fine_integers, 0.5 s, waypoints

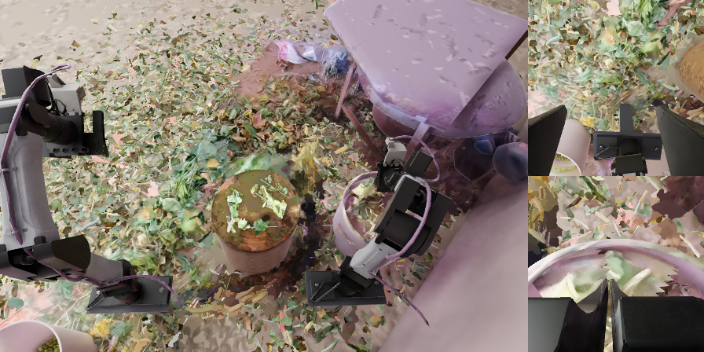R 331 -465 321, 70 7 -71, 4 -100 -5, 2. L 274 360 602, 50 2 -87, 2 -100 -1, 87. Camera -162 -48 1218, 50 -3 -86, -3 -100 2
33077,-46479,32130,-28466,-287,-11704,215,27354,36005,60191,-30248,-330,-8026,8700

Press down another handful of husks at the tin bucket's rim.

30318,-44744,26035,-28472,1450,-9647,200,27359,36005,60212,-30243,-328,-8042,8700
